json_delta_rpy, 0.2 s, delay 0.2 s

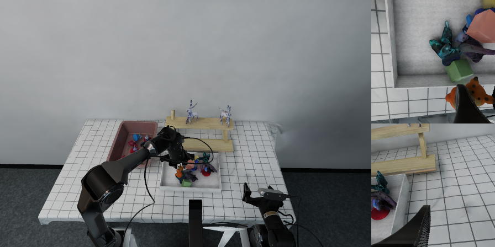R 169 -307 148, 92 -5 -38, -10 -99 -11, 100. L 269 23 161, 0 -15 -99, -3 -99 15, 29. Camera -103 14 882, 66 -2 -76, -2 -100 1

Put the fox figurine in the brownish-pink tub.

{"left": {"grip": 0.01}}
